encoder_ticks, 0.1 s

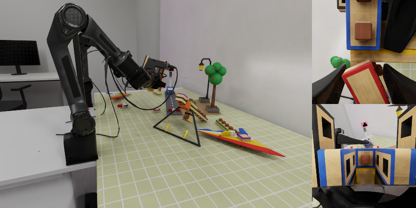R joints 9 82 -32 -64 -55 53, 311 -79 190, 52 83 -19, 80 -55 -24, 31. L joints -38 96 -44 12 -41 51, 344 -33 196, 69 -72 -12, -42 -26 -87, 58. Camera 32 -842 319, 35 89 -28, 93 -36 1
2153,2984,1684,1318,1423,2656,31,1613,3136,1547,2182,1577,2624,58

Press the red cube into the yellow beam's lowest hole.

2153,2984,1684,1318,1423,2656,0,1621,3043,1633,2189,1605,2601,59
